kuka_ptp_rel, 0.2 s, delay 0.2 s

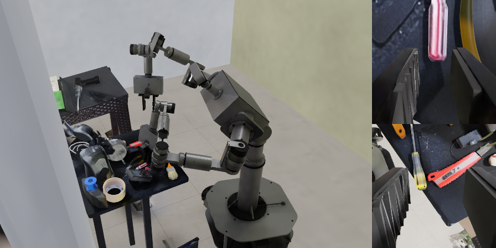R joints 81 79 3 -53 110 108 0, 605 -54 244, 6 18 -98, 96 -29 0, 40. L joints -61 76 0 -89 -90 106 -130, 642 101 36, 23 14 -96, 52 -86 0, 23. Base. Camera 737 1565 1246, -16 -81 -56, -98 20 0

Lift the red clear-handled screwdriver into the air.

R: GRIP(39.6)
L: PTP_REL {A1 0.66, A2 -0.39, A3 0.41, A4 -0.23, A5 0.74, A6 -0.56, A7 0.00}
L: GRIP(1.2)
